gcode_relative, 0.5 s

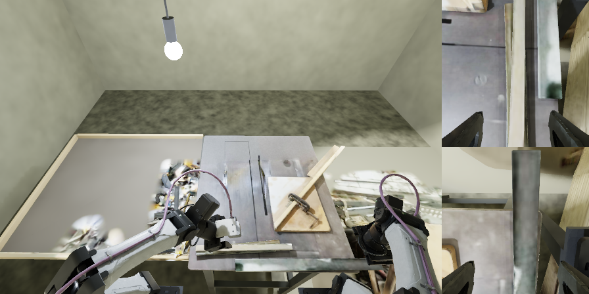R 130 -420 122, -1 -19 -98, -100 -1 2, 64. L 165 46 126, 3 -64 -77, -100 -5 1, 51. Camera -84 65 869, 68 1 -73, 1 -100 -1

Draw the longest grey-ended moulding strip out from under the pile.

T1 G91 G1 X-0.2 Y0.1 Z0.2
T2 G91 G1 X0.0 Y0.0 Z0.0 A0.0 B0.0 C0.0 S52.0
